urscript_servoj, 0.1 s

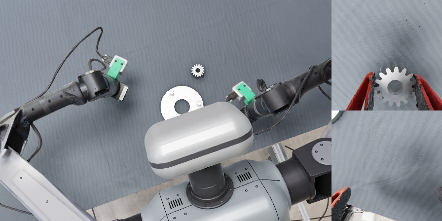R joints 7 121 -22 -40 -88 84, 189 -220 76, 6 15 -99, 26 -96 -13, 90. L joints -23 146 -62 29 76 -40, 411 128 70, 17 -19 -97, -72 -70 1, 42. Camera 95 76 1314, 15 -6 -99, -34 -94 0
servoj([0.1277, 2.1112, -0.3807, -0.6965, -1.5330, 1.4622]) # right
rq_move(2) # right
servoj([-0.4054, 2.5474, -1.0861, 0.5077, 1.3232, -0.6909]) # left
rq_move(136) # left

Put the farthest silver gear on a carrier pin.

servoj([-0.4048, 2.5493, -1.0820, 0.5137, 1.3222, -0.6950]) # left
rq_move(255) # left
